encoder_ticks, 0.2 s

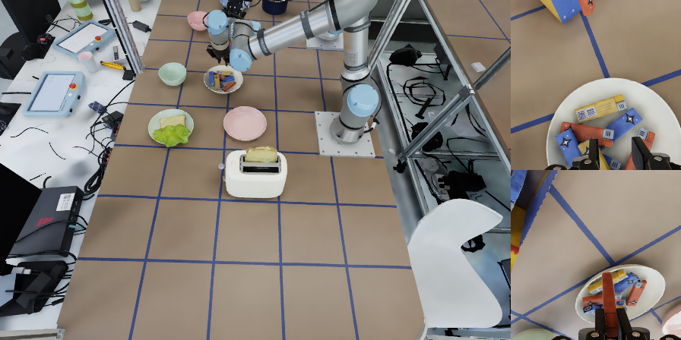R joints 86 -80 114 -131 -56 -238, 547 -127 175, 13 55 -82, -85 50 20, 12. L joints -94 -110 -101 -57 65 103, 576 84 143, 0 -43 -90, -95 27 -13, 32. Camera 456 1138 999, -4 -49 -87, -100 -1 5
3028,1138,3344,558,1411,-661,12,979,796,901,1401,2782,3223,32

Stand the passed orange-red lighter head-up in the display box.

3023,1119,3351,552,1353,-587,0,959,781,929,1388,2839,3259,32
